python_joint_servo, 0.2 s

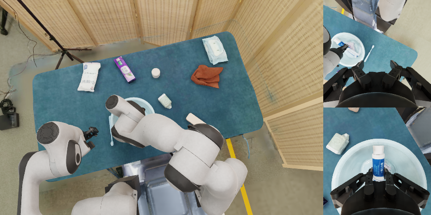R joints 42 23 -1 -121 -6 129 118, 396 75 71, -13 -24 -96, -89 45 1, 30. L joints -5 -46 15 -158 11 113 108, 304 309 294, 1 0 -100, -47 88 0, 85. Camera 169 -19 1227, 23 -4 -97, -19 -98 0
right.servo_j([0.742, 0.406, -0.019, -2.109, -0.113, 2.253, 2.053])
right.gripper.move(0.030)
left.servo_j([-0.082, -0.809, 0.256, -2.764, 0.200, 1.968, 1.882])
left.gripper.move(0.085)

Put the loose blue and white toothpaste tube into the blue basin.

right.servo_j([0.739, 0.400, -0.021, -2.137, -0.115, 2.302, 2.054])
right.gripper.move(0.000)
